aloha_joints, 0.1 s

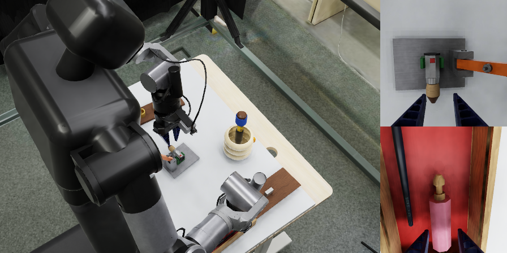R joints -8 -32 14 -91 -38 77 99, 282 -264 38, -1 15 -99, -7 99 15, 31. L joints -54 44 -76 -102 64 59 99, 265 51 111, -7 -31 -95, -98 -15 12, 32. Camera -134 -641 1369, 32 47 -83, 83 -56 0
[-0.948, 0.774, -1.318, -1.780, 1.113, 1.022, 1.731, 0.30, -0.144, -0.555, 0.239, -1.597, -0.670, 1.335, 1.731, 0.30]

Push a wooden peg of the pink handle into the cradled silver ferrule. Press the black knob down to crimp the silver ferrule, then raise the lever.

[-0.970, 0.892, -1.257, -1.987, 1.215, 1.074, 1.675, 0.31, -0.156, -0.541, 0.241, -1.534, -0.676, 1.297, 1.706, 0.31]
